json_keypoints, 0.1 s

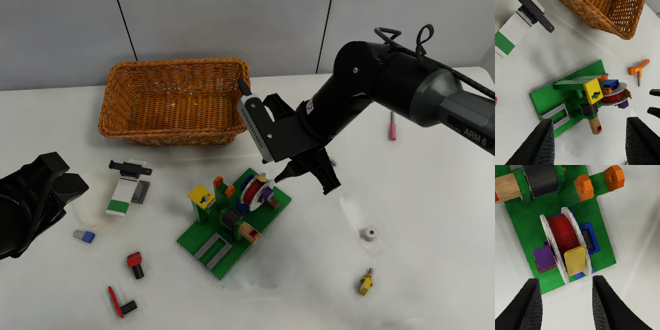R 310 -57 159, 1 42 -91, 87 45 22, 29. L 209 202 297, 61 -33 -72, 32 -73 60, 40. Camera -1 15 684, 52 -4 -85, -9 -100 0
{"right": {"points": [308.8, -106.3, 268.0, 288.9, -67.5, 153.6, 331.3, -45.5, 164.1]}, "left": {"points": [135.7, 241.1, 383.1, 218.9, 180.0, 314.9, 199.7, 224.0, 278.5]}}

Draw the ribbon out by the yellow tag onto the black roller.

{"right": {"points": [315.5, -101.5, 266.6, 290.6, -60.7, 153.9, 331.2, -37.0, 163.8]}, "left": {"points": [135.7, 241.2, 383.1, 218.8, 180.1, 314.8, 199.7, 223.7, 278.7]}}
